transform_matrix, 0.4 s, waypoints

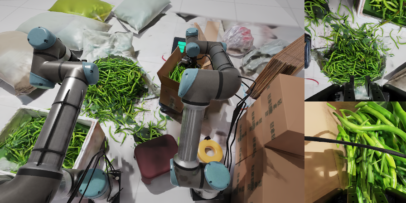R 714 -307 334, -15 -14 -98, 70 68 -21, 25. L 503 359 621, 45 0 -89, 0 100 0, 25. Camera -136 21 1228, 57 -3 -82, -5 -100 0
right matrix: -0.698 0.701 -0.150 0.714 0.716 0.683 -0.141 -0.307 0.004 -0.206 -0.979 0.334; gripper: 0.025
left matrix: -0.892 0.001 0.452 0.503 0.000 1.000 -0.001 0.359 -0.452 -0.001 -0.892 0.621; gripper: 0.025

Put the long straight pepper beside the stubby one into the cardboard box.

right matrix: -0.698 0.701 -0.149 0.713 0.716 0.683 -0.141 -0.306 0.003 -0.205 -0.979 0.355; gripper: 0.024
left matrix: -0.892 0.000 0.452 0.504 -0.001 1.000 -0.002 0.359 -0.452 -0.002 -0.892 0.621; gripper: 0.024
